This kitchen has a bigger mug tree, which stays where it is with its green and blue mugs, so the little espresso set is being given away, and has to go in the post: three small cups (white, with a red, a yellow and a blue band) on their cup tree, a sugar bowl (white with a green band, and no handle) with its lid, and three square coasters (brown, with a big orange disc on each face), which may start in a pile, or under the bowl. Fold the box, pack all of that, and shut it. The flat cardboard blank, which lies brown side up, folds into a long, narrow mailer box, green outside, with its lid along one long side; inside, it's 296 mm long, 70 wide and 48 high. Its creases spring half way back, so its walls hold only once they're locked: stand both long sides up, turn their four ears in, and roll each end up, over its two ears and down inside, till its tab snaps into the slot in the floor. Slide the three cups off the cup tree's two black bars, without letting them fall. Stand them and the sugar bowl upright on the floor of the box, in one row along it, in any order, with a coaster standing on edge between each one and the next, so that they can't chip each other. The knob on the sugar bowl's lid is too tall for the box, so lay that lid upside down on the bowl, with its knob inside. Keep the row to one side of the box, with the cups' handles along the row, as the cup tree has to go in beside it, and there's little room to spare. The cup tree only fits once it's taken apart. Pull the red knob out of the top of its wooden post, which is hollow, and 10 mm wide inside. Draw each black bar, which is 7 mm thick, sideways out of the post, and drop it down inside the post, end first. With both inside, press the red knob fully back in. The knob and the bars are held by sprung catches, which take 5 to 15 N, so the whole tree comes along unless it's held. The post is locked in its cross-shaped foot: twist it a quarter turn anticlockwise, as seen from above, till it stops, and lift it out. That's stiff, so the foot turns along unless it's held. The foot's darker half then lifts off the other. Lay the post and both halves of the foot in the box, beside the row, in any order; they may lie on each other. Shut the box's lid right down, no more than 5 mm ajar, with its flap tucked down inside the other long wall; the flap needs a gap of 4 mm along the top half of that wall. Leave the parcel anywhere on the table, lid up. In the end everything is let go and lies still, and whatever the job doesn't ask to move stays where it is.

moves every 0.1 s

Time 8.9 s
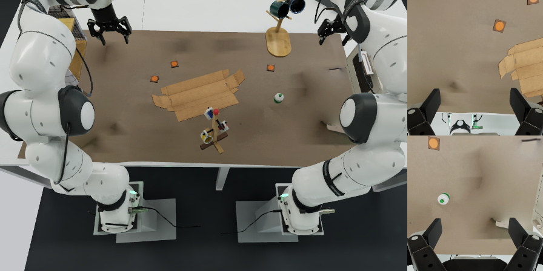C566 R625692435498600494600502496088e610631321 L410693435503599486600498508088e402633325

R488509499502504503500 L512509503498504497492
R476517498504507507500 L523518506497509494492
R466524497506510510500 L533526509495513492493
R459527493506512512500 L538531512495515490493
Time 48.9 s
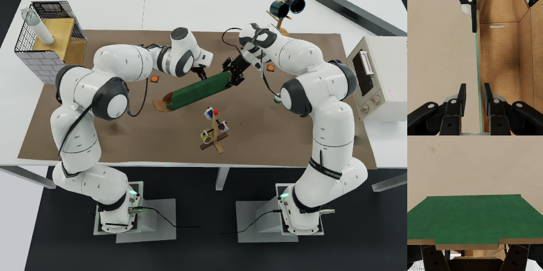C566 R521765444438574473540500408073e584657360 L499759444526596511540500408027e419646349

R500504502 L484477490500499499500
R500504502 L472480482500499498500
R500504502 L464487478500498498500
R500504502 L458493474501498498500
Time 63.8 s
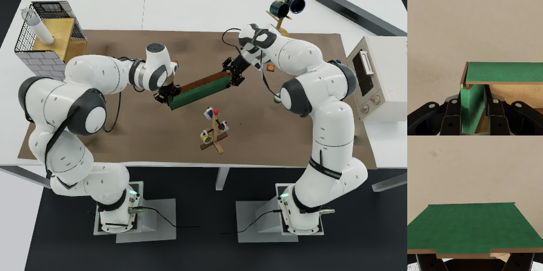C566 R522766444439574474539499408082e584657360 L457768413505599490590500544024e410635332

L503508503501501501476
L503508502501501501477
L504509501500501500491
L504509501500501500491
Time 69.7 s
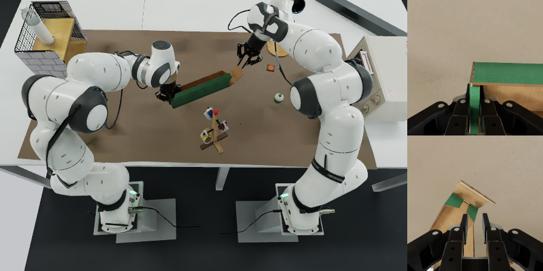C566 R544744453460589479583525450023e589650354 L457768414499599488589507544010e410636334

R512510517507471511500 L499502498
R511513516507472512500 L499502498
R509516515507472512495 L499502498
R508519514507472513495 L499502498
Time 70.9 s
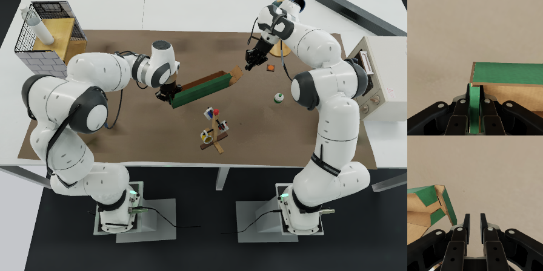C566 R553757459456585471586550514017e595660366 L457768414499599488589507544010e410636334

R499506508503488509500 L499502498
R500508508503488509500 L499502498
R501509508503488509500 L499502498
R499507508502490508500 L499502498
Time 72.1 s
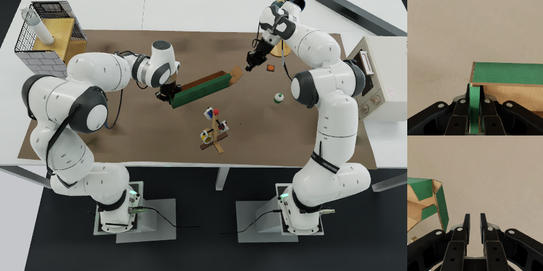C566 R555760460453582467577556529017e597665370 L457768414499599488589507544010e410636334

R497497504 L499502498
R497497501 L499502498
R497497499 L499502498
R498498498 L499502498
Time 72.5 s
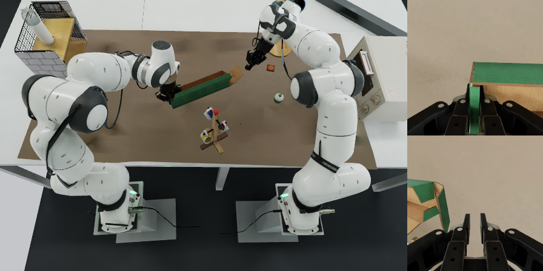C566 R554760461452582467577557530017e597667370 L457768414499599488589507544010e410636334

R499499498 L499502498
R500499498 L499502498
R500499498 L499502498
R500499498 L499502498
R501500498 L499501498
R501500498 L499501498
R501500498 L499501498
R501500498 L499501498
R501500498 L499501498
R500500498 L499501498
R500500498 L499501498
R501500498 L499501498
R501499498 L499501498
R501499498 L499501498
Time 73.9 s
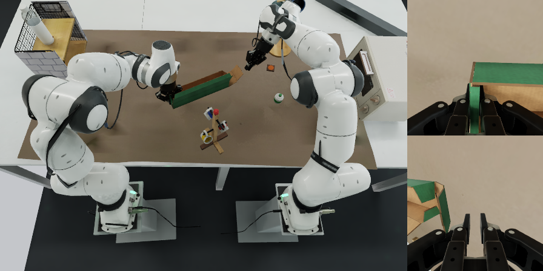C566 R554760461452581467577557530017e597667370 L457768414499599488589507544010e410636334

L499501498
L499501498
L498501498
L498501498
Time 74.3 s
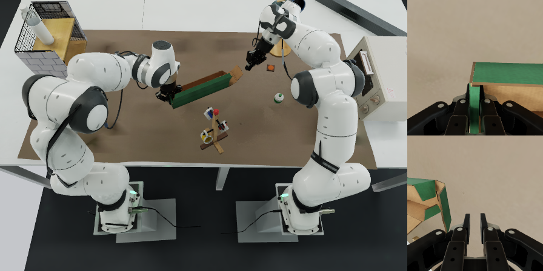C566 R554759460452581467577557530017e597666370 L457768414499599488589507544010e410636334

L498501498
R500501502 L498501498
R500501502 L498501499
R496510502 L498501499
R491519502 L498501499
R484520499 L498501499
R478520497 L498500499
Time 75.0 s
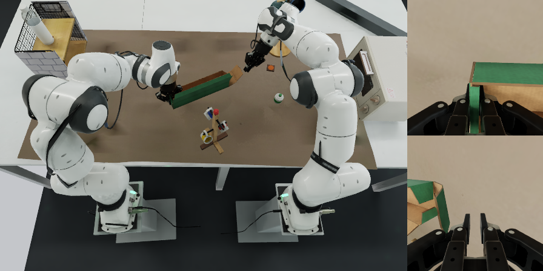C566 R552762459452582467577557529017e596666370 L457768414499599487589507544010e410636334

R474514494 L498500499
R471509493 L498500499
R473502492 L498500499
R476497492 L498500499
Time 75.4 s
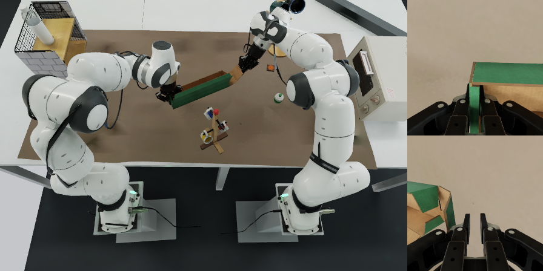C566 R545765457453582467576557531017e593666369 L457768414499599487589507544010e410636334

R479491492 L498500499
R481487492
R481485491499502500512
R481485491499502500512
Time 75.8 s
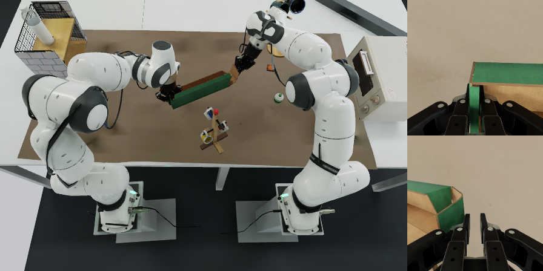C566 R539762455453582467576557531022e591664367 L456768413498599487589507544010e410636334

R480487490499502500521
R479490489500501500511
R478493489500501500515
R476494488499502500507
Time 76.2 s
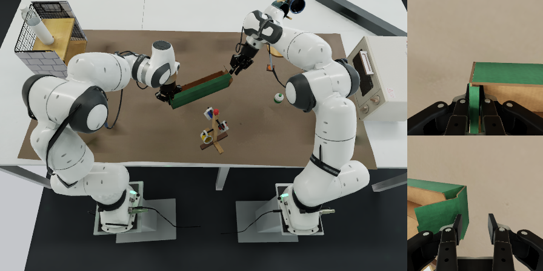C566 R535759453453582467576556532038e590661365 L456768413498599487589507544010e410636334

R475496487500502498507
R475497488501501497500
R475498488503501493500
R477498488504500490500
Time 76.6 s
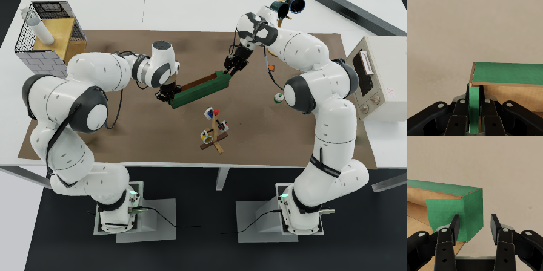C566 R527758450455583469578554532045e587659362 L456768413498599487589507544010e410636334

R479500488506499485500
R482502488508498481500
R489502493507499484500
R496502496504500489500
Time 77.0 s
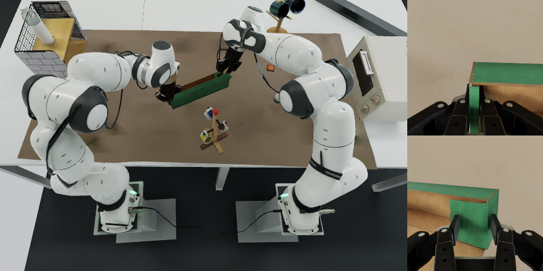C566 R521758446466590473583542536045e582656358 L456768413498599487589508544010e410636334

R503501500502500494500
R503501500500501497500
R504505501504500491492
R505510501507499484492
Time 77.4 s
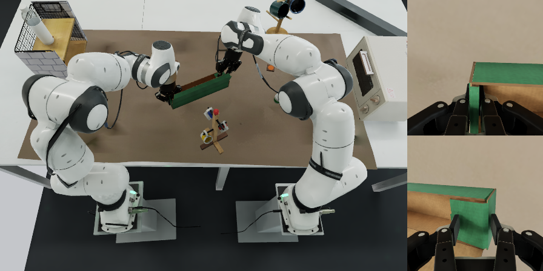C566 R522758447472593476586536537042e581656357 L456768413498599487589508544010e410636334

R505513502510498479485
R504515502511498477492
R505515504510498479488
R506516505509498482494
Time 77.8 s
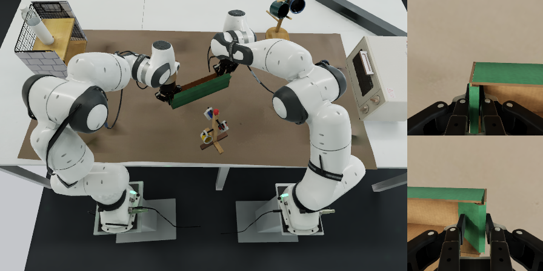C566 R523762447493599484590513542028e576656355 L456768413498599487589508544010e410636334

R507517506507499486494
R507519507505499489500
R506516508504500492500
R505515509503500494500
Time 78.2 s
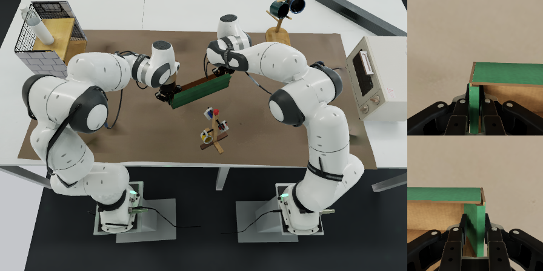C566 R524764446501599488590504543024e573656353 L456768413498599487589508544010e410636334

R504513510503500496500
R503513509503500496500
R502513509502500497500
R501513509502500497500
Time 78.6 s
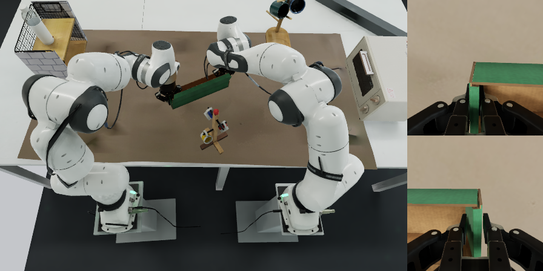C566 R525766446502599489590503543024e573657354 L456768413498599487589508544010e410636334

R501513509502500497500
R501513509502500497500
R501513509502500497500
R500511509502500497476
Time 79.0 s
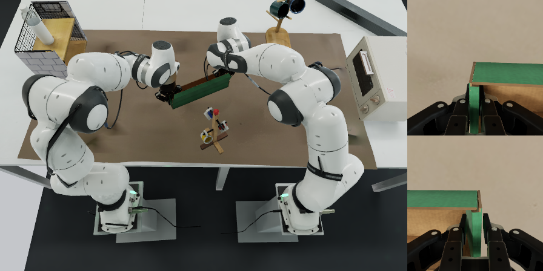C566 R525768446502599489590503543024e573657354 L456768413498599487589508544010e410636334

R500510509502500497476
R500510509502500497476
R500511508502500498491 L502500500
R499511508501500498491 L502500500
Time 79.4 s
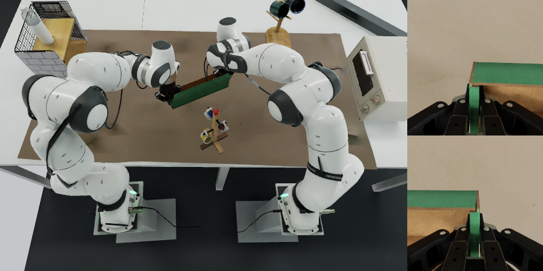C566 R525767447503599489590502543010e573657354 L456768413498599487589508544010e410636334

R499511508501500498491 L502500500
R499511508 L502500500
R499511508 L502500500
R499511508 L502500500
R499511508 L502500500
R499511508 L502500500
R499511508 L502500500
R499511508 L502500500
R499511508 L502500500
R499511508 L502500500
R499511508
R499511508 L502500500
R499511508
R499511508
R499511508 L502500500
R500508506
R500505504 L502500500
R500503502500500499491
R500500501
R500499501
R500498501
R500498501
R500498501
R500498501
R500498501
R500498501500500500514
R500498501500500500514
R500498501500500500514
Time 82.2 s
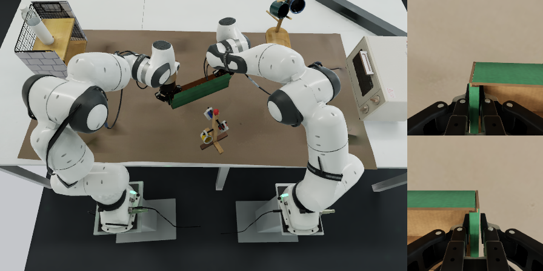C566 R526767447504599490590501543020e573657354 L456768413498599487589508544010e410636334

R500498500500500500506
R499498500
R499498500
R499498500
R499498500
R500498500
R500498500
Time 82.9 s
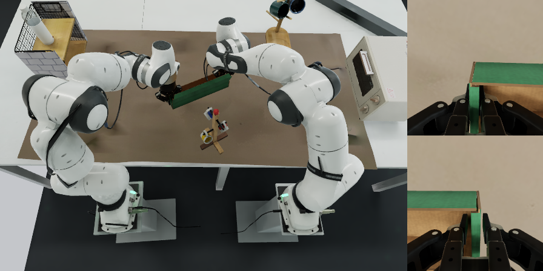C566 R525767447504599490590501543023e573657354 L456768413498599487590507544010e410636334

hold
R500492499
R500485499
R501472499
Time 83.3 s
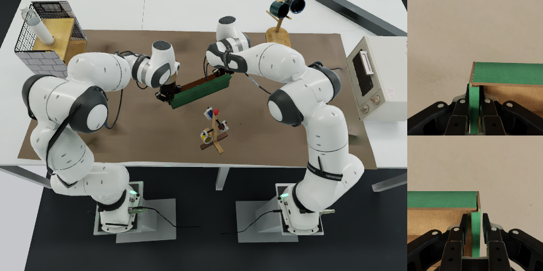C566 R525765447504599490590501543023e573657354 L456768413498599487589507544010e410636334

R501460498
R496454494499500500500
R491453490498500499500
R482460484496500497489
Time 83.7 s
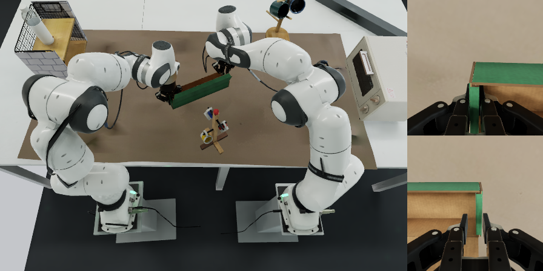C566 R524754447504599489590502543023e574654352 L456768413498599487589507544010e410636334

R475467480495500496489
R479480474497500496481
R486491470498499497491
R497501467499499498488
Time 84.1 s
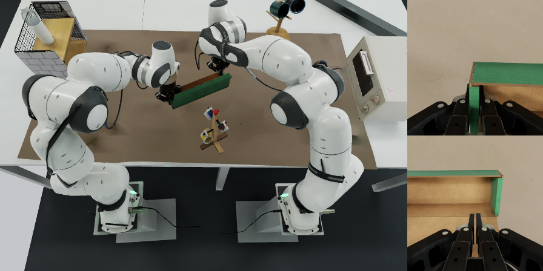C566 R518745441506599485590501543005e573653350 L456768413498599487589507544010e410636334

R505505463500499498495
R512508461
R513510460
R514512462 L500498500
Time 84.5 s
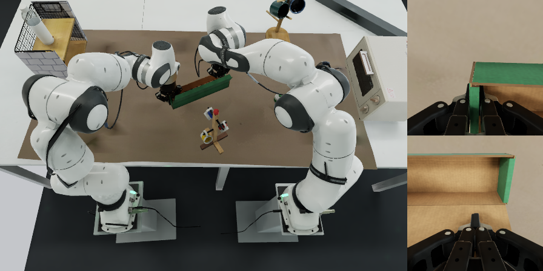C566 R519747432509598484590499543000e575649345 L456768413498599487589507544010e410636334

R514515462 L499497500
R513520466 L499497500
R511523470 L498497500
R504507484 L497497501
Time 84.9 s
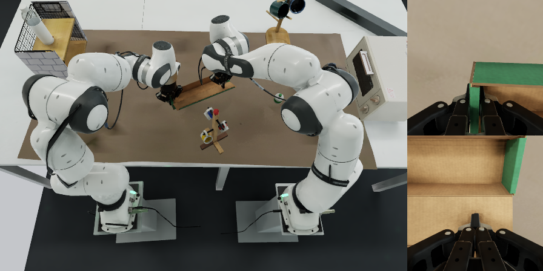C566 R521751426508598484590499543000e577645342 L457768413499599487589507544010e410636334

R498490498 L497497501
R496473507500498501500 L497497501500500501514
R496460512500496501500 L497497501500500501514
R498467510500496501500 L497497501500500501513
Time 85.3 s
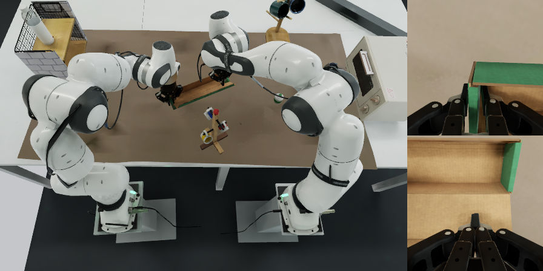C566 R520744428508599485590499544000e578645341 L457768413499599487589507544022e410636334

R507466506500491502514 L497492501
R516466501500486503513 L497487502
R521465497500484504512 L497484502
R532470493501482505510 L497474504
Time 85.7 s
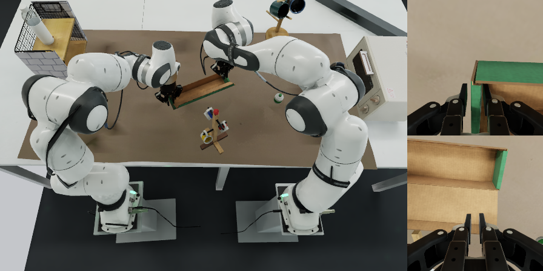C566 R523734430508599487585501552013e580643339 L456767412498599486589508544023e410636333

R541477490501481505510 L497465506
R544487486501482504510 L498461508
R547496484501482504511 L499459509501501499500
R548501484502481505510 L499460509501502497500
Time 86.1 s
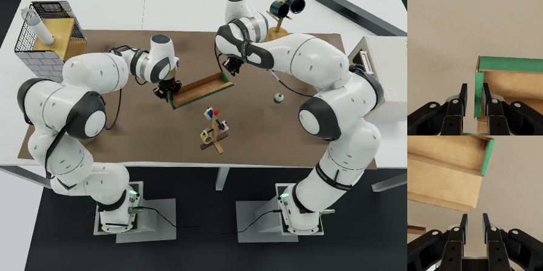C566 R535728429507599488576502565027e587638334 L456759413498599487589508545023e410634329

R550504484502481505510 L499461509501502497500
R552505483502481505511 L501466506501503493500
R553505483502481505510 L504470504501504489500
R552505483503481505509 L506473502502504486500
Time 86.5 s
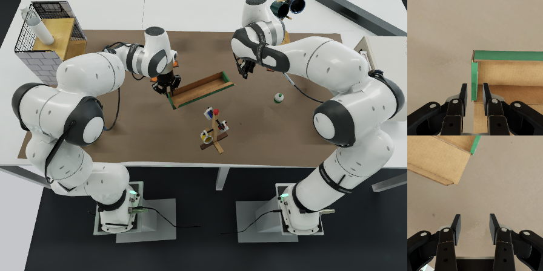C566 R548728427507599490566503575042e593634328 L457752414504599487589503545023e410633325

R551507483503481505508 L505476500503505485508
R551510483503481506507 L505479497503505484508
R549512483503481506508 L504481496504505484507
R548516484503481505506 L504482496505504484500
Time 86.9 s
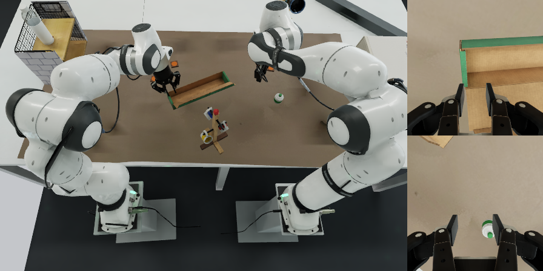C566 R564730425505600493550504586050e601631321 L461746413522597486590485541031e409632320

R546519484504481505505 L505482497507504483500
R544521484504481505505 L505482498507503484500
R542525484504481505500 L505482498508503484509
R542527484504481504500 L505481498508503484509
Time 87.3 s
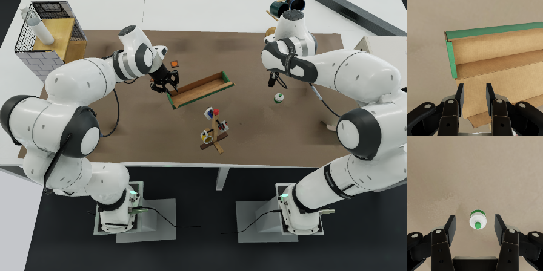C566 R578736423504600496535502594055e605630316 L464742412539591488587468538036e409631315

R541528485503481504500 L506481498508504484507
R536530485503483504500 L507479497509504482500
R531532486503485504500 L510477495509504479500
R520533488503489503500 L512475493510504477508
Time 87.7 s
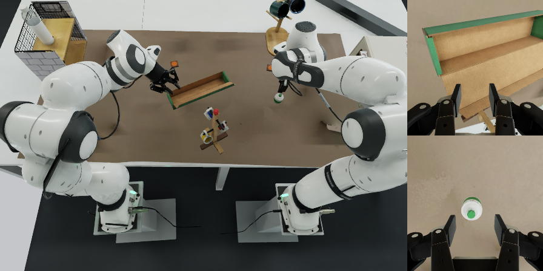C566 R589745421502600498521501598055e608629315 L467737412557582493579449534040e408630311

R510533490502493503500 L513474491510504476508
R503524492502495503500 L513473490510504476511
R501516495501496502500 L513472489510504476500
R501510497501497502500 L513472489511504475506
